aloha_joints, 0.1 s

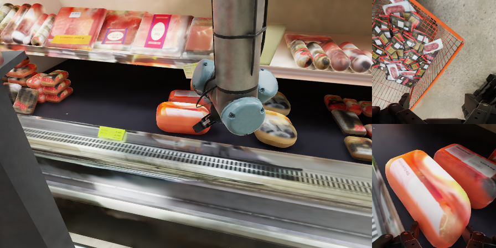R joints -88 -17 100 -152 -52 47, -452 -563 40, 32 -60 -73, -81 -57 12, 69. L joints 72 -126 111 -102 -81 -16, 379 312 796, 47 2 -88, 0 100 2, 87. Camera -295 124 508, -12 -82 -55, -99 14 0
[1.255, -2.192, 1.933, -1.781, -1.409, -0.272, 0.99, -1.534, -0.290, 1.751, -2.647, -0.910, 0.813, 0.79]

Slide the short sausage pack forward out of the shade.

[1.255, -2.192, 1.933, -1.781, -1.409, -0.272, 0.99, -1.515, -0.292, 1.806, -2.712, -0.899, 0.834, 0.78]
